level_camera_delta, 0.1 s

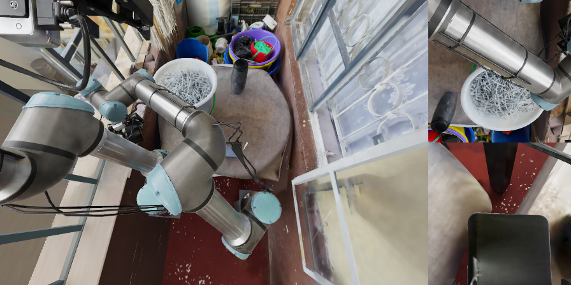R -437 750 367, 6 99 -12, -89 0 -45, 87. L -168 192 292, 1 88 47, -100 -2 6, 88. Camera 907, -3 93 38, 100 3 0

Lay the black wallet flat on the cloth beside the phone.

R500500501499500500459
